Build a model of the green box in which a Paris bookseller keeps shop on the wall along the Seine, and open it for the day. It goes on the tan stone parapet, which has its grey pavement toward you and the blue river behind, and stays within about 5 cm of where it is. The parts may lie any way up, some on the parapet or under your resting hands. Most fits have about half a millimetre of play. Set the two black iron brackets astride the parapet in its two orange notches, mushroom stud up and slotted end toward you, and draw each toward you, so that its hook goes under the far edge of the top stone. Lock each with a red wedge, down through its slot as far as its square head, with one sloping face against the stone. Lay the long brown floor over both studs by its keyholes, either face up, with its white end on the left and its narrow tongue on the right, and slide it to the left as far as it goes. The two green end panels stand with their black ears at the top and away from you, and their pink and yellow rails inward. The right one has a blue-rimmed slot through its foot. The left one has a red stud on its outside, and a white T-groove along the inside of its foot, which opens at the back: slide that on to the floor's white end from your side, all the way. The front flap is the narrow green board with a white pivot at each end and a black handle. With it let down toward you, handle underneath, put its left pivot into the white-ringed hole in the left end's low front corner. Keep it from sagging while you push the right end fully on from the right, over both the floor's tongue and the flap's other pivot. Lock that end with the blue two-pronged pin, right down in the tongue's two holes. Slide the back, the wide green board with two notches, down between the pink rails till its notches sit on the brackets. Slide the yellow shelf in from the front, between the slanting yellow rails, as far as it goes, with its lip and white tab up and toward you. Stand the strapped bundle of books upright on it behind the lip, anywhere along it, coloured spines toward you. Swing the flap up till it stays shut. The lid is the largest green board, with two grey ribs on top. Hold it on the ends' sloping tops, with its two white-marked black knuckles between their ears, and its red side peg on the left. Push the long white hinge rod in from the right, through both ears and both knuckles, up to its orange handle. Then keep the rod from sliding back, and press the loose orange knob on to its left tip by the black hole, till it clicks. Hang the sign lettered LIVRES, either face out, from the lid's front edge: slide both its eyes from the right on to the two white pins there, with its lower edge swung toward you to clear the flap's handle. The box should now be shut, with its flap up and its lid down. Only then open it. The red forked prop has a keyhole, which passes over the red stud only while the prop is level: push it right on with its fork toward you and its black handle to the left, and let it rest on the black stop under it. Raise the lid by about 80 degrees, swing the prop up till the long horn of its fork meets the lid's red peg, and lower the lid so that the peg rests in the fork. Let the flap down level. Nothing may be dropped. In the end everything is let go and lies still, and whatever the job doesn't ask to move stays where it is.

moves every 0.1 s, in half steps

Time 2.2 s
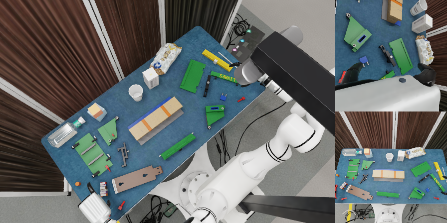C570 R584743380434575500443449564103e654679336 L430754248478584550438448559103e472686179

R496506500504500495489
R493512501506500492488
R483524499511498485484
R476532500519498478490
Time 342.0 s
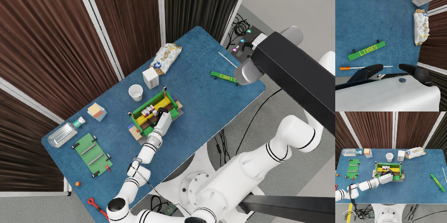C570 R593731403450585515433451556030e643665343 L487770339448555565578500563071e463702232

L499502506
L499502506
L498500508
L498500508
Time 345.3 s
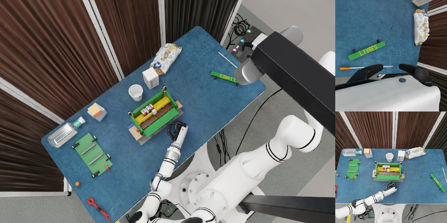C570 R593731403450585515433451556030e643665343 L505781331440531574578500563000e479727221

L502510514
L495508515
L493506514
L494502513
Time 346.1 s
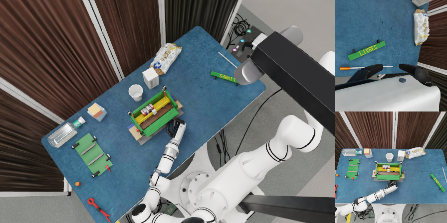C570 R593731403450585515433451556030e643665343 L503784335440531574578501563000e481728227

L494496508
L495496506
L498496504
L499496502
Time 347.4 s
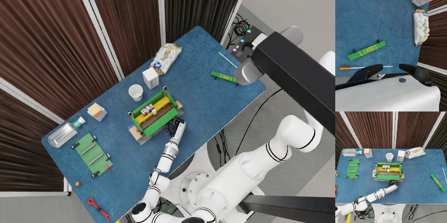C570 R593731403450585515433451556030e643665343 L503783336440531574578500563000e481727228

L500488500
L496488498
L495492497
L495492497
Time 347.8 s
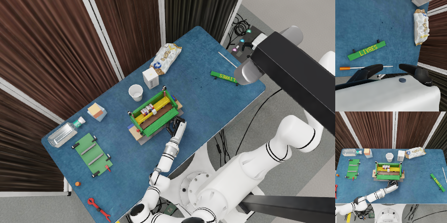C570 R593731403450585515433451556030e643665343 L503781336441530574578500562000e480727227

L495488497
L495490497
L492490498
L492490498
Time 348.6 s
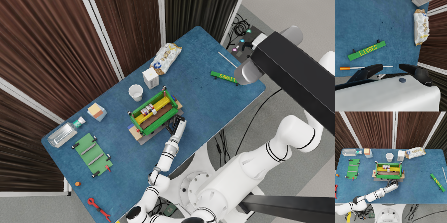C570 R593731403450585515433451556030e643665343 L503776337440530574578500563000e477725225

L491490505e488486507
L494492504
L494492504
L491492505
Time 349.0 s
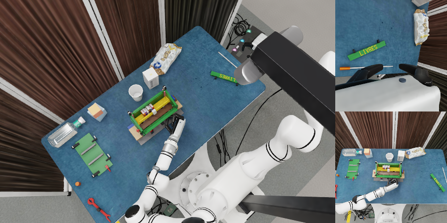C570 R593731403450585515433451556030e643665343 L502774338440530574578500563000e476723226

L490492506
L490494506
L492494507
L489494508
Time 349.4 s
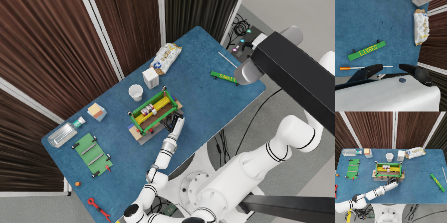C570 R593731403450585515433451556030e643665343 L501773339440531574578500563000e475722227

L490494506
L490496506
L489498508
L488498507
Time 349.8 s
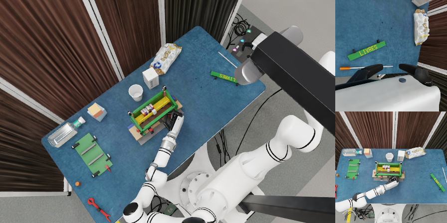C570 R593731403450585515433451556030e643665343 L500772341441531574578500563000e474721228

L486500507
L488500506
L491500505
L495500502
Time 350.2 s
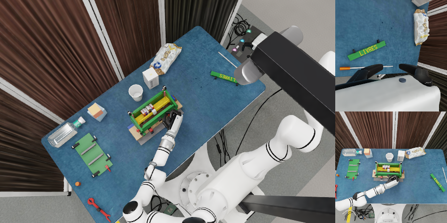C570 R593731403450585515433451556030e643665343 L499772342440531574578500563000e474720229

L494500499
L496500500
L496500500
L496500500
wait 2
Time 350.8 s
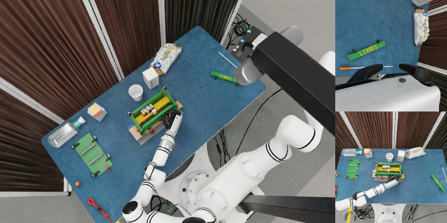C570 R593731403450585515433451556030e643665343 L498772342440531574578500563000e474720229

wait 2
R503506499497504501500 L505498494
R507512499495510502500 L513496486
R516522499492520503500 L525488476500498500514
R519530498490528506500 L531482468498498499506
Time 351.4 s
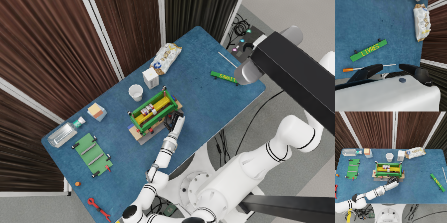C570 R595733403451585517438452562030e643665343 L501770340440529574578501563000e474721226

R520536496487532509500 L513466473499494493500
R521538497485534508500 L491452482500488491500
R519532498488532507500 L464448496501482489507
R515528496488526507500 L452452504499480488508
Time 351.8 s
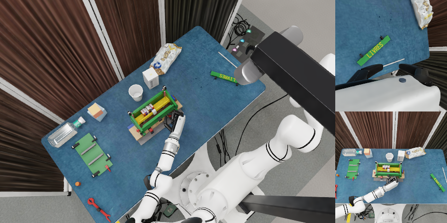C570 R600741403451585522458456579030e645668343 L499760336435533569572497569003e476723216

R513524495490522506500 L446456507499480488500
R514524498491522505500 L446462507500480487506
R514524498490524506500 L442466505502478487506
R514524498492524507500 L438468504502476487505
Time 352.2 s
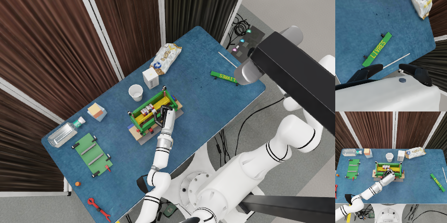C570 R603746403452585524474460588030e645672343 L487753338428538558560492579006e482728211

R514524498492524507500 L437470501501476485508
R514524498490524506500 L436470500501476485507
R514522498491522505500 L436472498500476487505
R512524499491522505500 L436474496501476489507
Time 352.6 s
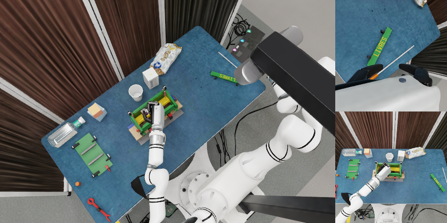C570 R607751402454585527490465593030e644676344 L474747338424545546546487588011e495736211

R512524499492524507500 L433476492502474487507e520510518
R510522498492524507500 L435474491501476494505
R512522499491524505500 L435474489499476502508
R511524501490524506500 L433484483498474495508
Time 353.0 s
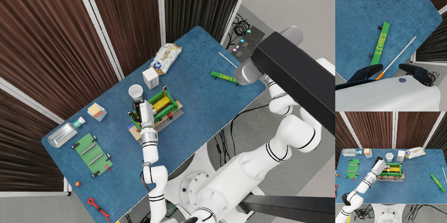C570 R611756402456585529508471595030e643680345 L461744335421553532528483595017e497737214

R509522500493522505500 L439488484499478497506
R512522499493522505500 L442500481500478496507
R512524499492524507500 L440516478499476493506
R511522501493522505500 L442520477495476496505
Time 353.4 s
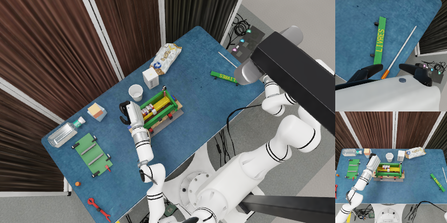C570 R614762402458585531525478594030e641684346 L449745331420558519510483598021e496737216

R510520503493522505500 L446522474496476494500
R514522502491524505500 L446526470498476495500
R513522502491522505500 L447530468498476495500
R511520501493522505500 L453534469496478494500
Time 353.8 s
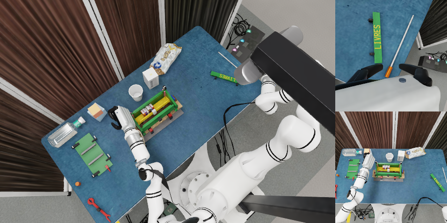C570 R617766402460586533541484590030e639687347 L438750325422563505493483598021e496737217

R511522501493522505500 L456540468496478494500
R511524501491522505500 L455542465496478494500
R513522502491522505500 L460546463494478495500
R511522501493522505500 L466550464496478494500
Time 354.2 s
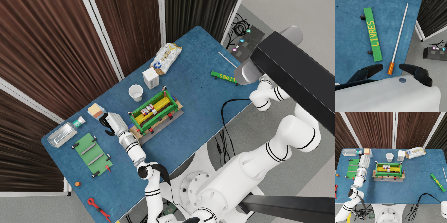C570 R620771402463586534555491583030e637690347 L429759318427567491476486596021e495737218

R511524501493522505500 L467552462496480494500
R506514501495514502500 L480532477495488497500
R506512501496514503500 L483534476495488496500
R508516502494516504500 L480544468499482493500e491496505
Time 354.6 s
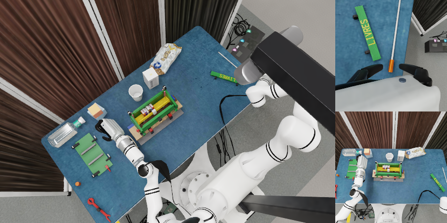C570 R622775402465587535565496576030e635692348 L424767312431571482464488593021e495736219

R512520499494520504500 L472558456495478491500e491496505
R504512502496512503500 L482532473494488499500
R502508501496506503500 L486534473495488496500
R504506502496506503500 L485546466497484492500e492496507
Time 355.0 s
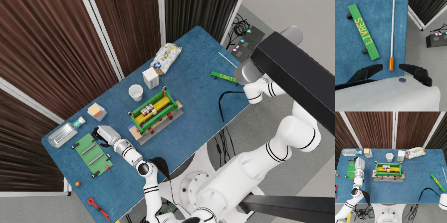C570 R624777402466588535571499570030e633693348 L420775305437573473453492588021e494736220

R504508500497508501500 L480558453495478491500e487494509
R502506501 L485532471495488497500
L489532472495488497500
L489540468496486494500
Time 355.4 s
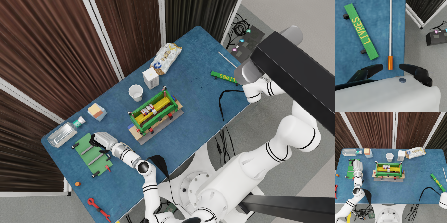C570 R625778402467588535573500568030e633694348 L417784298444575464443497582021e492735221

L490546462496484494500e481490507
L492534474498488495500e471486504
L490524480494496499500
L493522483498496499500
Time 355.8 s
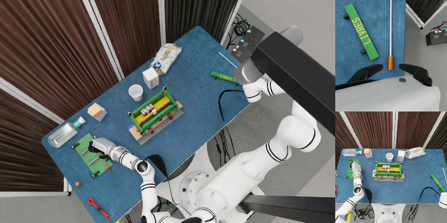C570 R624778402467588535573500568030e633694348 L415790292450576459437499578021e489733222

L495520487498496499500
L498518490e476486504
L498516495499498497500e470480503
L492510489
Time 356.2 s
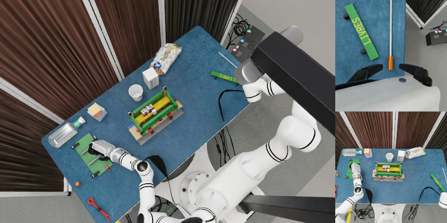C570 R624778402467588535573500568030e633694348 L414793291451577458435501576022e486732223

L495506491
L498510495
L496512494e480486504
L495510493e475482506
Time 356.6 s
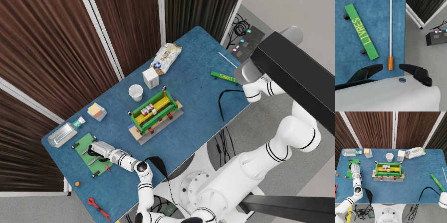C570 R624778402467588535573500568030e633694348 L414795290452577458435501576022e484730223

L495502497
hold
hold
hold
L499504497
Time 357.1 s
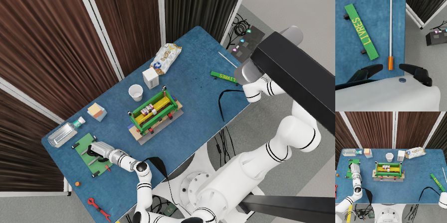C570 R624778402467588535573500568030e633694348 L413795289451576458435501576022e483729224

L497506496
L495510496
L495512493
L495510496e485488508
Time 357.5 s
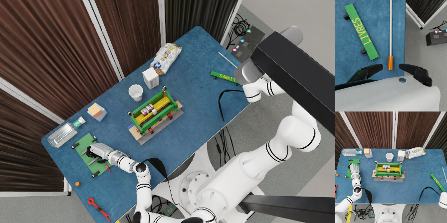C570 R624778402467588535573500568030e633694348 L412797288452577458435501576022e483729224

L499510497e484486510
L492506494
L494508495
L498506499
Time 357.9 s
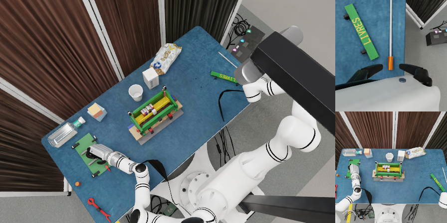C570 R624778402467588535573500568030e633694348 L411799287452576457435501576022e481727225

L501506503
L504508502e492492512
L504508502e491490514
L500500500500500500500
